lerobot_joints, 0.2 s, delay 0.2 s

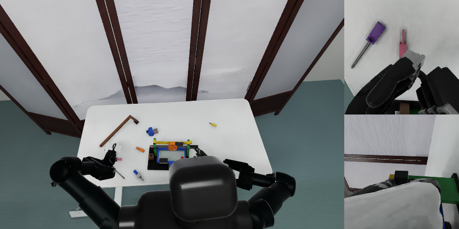R joints 37 -37 17 112 66 -29 29, 405 -103 110, 89 44 15, 14 6 -99, 22, tips -18 141 185, -14 179 189, -25 143 149, -46 148 144, -68 151 138. L joints -99 49 57 -104 71 19 34, 394 352 54, -4 -16 -99, 100 -3 -4, 24, tips 44 119 189, 45 183 194, 49 130 148, 69 134 140, 89 138 129. Camera -104 41 1182, 57 -2 -82, -4 -100 -1
{"right_j1.pos": 37.4, "right_j2.pos": -37.3, "right_j3.pos": 17.3, "right_j4.pos": 112.1, "right_j5.pos": 65.8, "right_j6.pos": -29.4, "right_j7.pos": 29.1, "right_grip.pos": 23, "right_thumb_x.pos": -18.0, "right_thumb_y.pos": 140.8, "right_thumb_z.pos": 184.9, "right_index_x.pos": -13.5, "right_index_y.pos": 179.3, "right_index_z.pos": 188.5, "right_middle_x.pos": -25.0, "right_middle_y.pos": 142.7, "right_middle_z.pos": 149.1, "right_ring_x.pos": -46.4, "right_ring_y.pos": 147.7, "right_ring_z.pos": 143.6, "right_little_x.pos": -67.7, "right_little_y.pos": 150.6, "right_little_z.pos": 138.1, "left_j1.pos": -99.3, "left_j2.pos": 49.1, "left_j3.pos": 56.6, "left_j4.pos": -103.6, "left_j5.pos": 71.3, "left_j6.pos": 18.7, "left_j7.pos": 33.9, "left_grip.pos": 24, "left_thumb_x.pos": 44.3, "left_thumb_y.pos": 118.8, "left_thumb_z.pos": 189.0, "left_index_x.pos": 44.9, "left_index_y.pos": 182.7, "left_index_z.pos": 194.2, "left_middle_x.pos": 49.3, "left_middle_y.pos": 130.2, "left_middle_z.pos": 148.5, "left_ring_x.pos": 69.3, "left_ring_y.pos": 134.3, "left_ring_z.pos": 140.1, "left_little_x.pos": 89.4, "left_little_y.pos": 137.9, "left_little_z.pos": 129.4}

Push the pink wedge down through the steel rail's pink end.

{"right_j1.pos": 37.4, "right_j2.pos": -37.3, "right_j3.pos": 17.3, "right_j4.pos": 112.1, "right_j5.pos": 65.8, "right_j6.pos": -29.4, "right_j7.pos": 29.1, "right_grip.pos": 0, "right_thumb_x.pos": -18.0, "right_thumb_y.pos": 140.2, "right_thumb_z.pos": 185.2, "right_index_x.pos": -13.5, "right_index_y.pos": 179.2, "right_index_z.pos": 188.5, "right_middle_x.pos": -25.0, "right_middle_y.pos": 142.7, "right_middle_z.pos": 149.1, "right_ring_x.pos": -46.4, "right_ring_y.pos": 147.7, "right_ring_z.pos": 143.6, "right_little_x.pos": -67.7, "right_little_y.pos": 150.6, "right_little_z.pos": 138.1, "left_j1.pos": -96.4, "left_j2.pos": 47.6, "left_j3.pos": 56.5, "left_j4.pos": -102.4, "left_j5.pos": 72.2, "left_j6.pos": 21.1, "left_j7.pos": 34.8, "left_grip.pos": 31, "left_thumb_x.pos": 44.3, "left_thumb_y.pos": 118.9, "left_thumb_z.pos": 189.0, "left_index_x.pos": 45.0, "left_index_y.pos": 181.9, "left_index_z.pos": 194.3, "left_middle_x.pos": 49.3, "left_middle_y.pos": 130.2, "left_middle_z.pos": 148.4, "left_ring_x.pos": 69.3, "left_ring_y.pos": 134.3, "left_ring_z.pos": 140.1, "left_little_x.pos": 89.4, "left_little_y.pos": 137.9, "left_little_z.pos": 129.4}
